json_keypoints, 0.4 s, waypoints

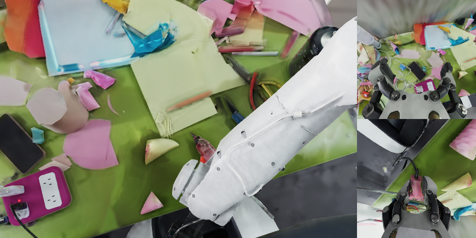R 196 -43 29, 0 0 -100, 72 70 0, 29. L 460 343 291, 78 -22 -58, -26 -97 1, 120. Camera 215 2 872, 18 -6 -98, -31 -95 0
{"right": {"points": [196.0, -43.0, 149.3, 178.8, -59.8, 29.2, 213.6, -25.9, 29.3]}, "left": {"points": [366.4, 369.1, 361.2, 442.1, 275.2, 292.1, 478.7, 410.5, 290.6]}}

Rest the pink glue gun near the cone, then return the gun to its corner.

{"right": {"points": [195.6, -41.7, 138.9, 188.4, -48.2, 18.9, 202.8, -34.3, 18.9]}}
